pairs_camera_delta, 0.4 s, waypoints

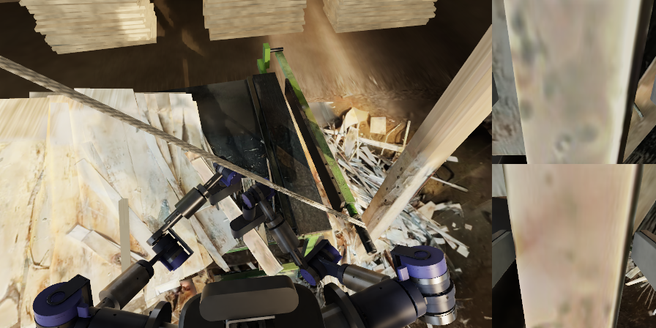R 14 296 1263, 2 57 82, 82 -47 31, 73. L -88 175 1352, 2 58 82, 83 -47 31, 90. Camera 2148, -2 -57 -82

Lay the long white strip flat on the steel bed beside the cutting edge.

R: position x=+0 y=+0 z=+0 rotation rx=+0.1 ry=+0.0 rz=+0.1 grip=-40 | L: position x=-88 y=-47 z=-59 rotation rx=-0.5 ry=-0.2 rz=-0.3
